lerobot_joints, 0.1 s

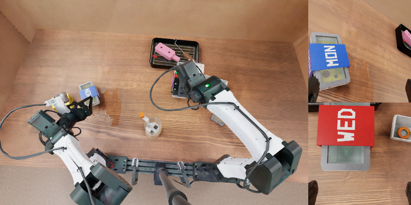R joints 36 85 75 -56 22 35, 314 -98 209, 53 -8 -85, -9 -100 4, 91. L joints 54 52 24 -19 55 6, 239 348 160, 89 -16 -42, 10 -84 53, 94. Camera -19 39 858, 37 1 -93, 6 -100 1
{"right_j1.pos": 36.4, "right_j2.pos": 85.1, "right_j3.pos": 75.1, "right_j4.pos": -55.7, "right_j5.pos": 21.5, "right_j6.pos": 34.8, "right_grip.pos": 96, "left_j1.pos": 54.2, "left_j2.pos": 51.7, "left_j3.pos": 24.4, "left_j4.pos": -19.5, "left_j5.pos": 54.9, "left_j6.pos": 6.0, "left_grip.pos": 99}

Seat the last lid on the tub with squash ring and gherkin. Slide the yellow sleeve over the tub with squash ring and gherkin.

{"right_j1.pos": 34.8, "right_j2.pos": 77.5, "right_j3.pos": 72.6, "right_j4.pos": -58.4, "right_j5.pos": 22.7, "right_j6.pos": 36.9, "right_grip.pos": 96, "left_j1.pos": 56.8, "left_j2.pos": 54.9, "left_j3.pos": 27.4, "left_j4.pos": -18.2, "left_j5.pos": 49.6, "left_j6.pos": 13.3, "left_grip.pos": 100}
